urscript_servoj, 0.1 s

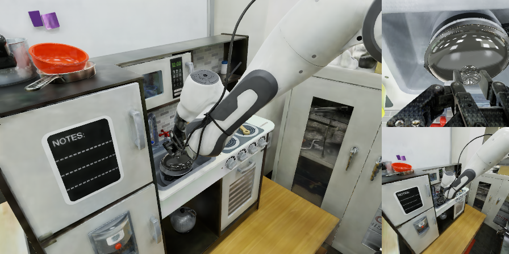R joints 4 44 1 -97 -14 166 17, 780 62 45, 45 -2 -89, 2 100 -2, 28. Camera 219 452 518, 68 -55 -48, -65 -76 -4
servoj([0.0623, 0.7622, 0.0120, -1.6902, -0.2468, 2.9026, 0.3048])
rq_move(173)

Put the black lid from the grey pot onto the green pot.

servoj([-0.0539, 0.6844, 0.0908, -1.6829, -0.1994, 2.8431, 0.1737])
rq_move(255)
